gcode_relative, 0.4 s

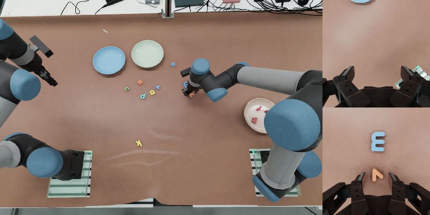R 394 -120 34, 1 0 -100, 42 -91 0, 43. L 337 522 332, 0 2 -100, -68 -73 -2, 85. Camera -50 36 1046, 33 2 -94, 0 -100 -2

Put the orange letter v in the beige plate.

T1 G91 G1 X0.3 Y0.0 Z-1.8 A0.0 B0.0 C0.0 S42.8
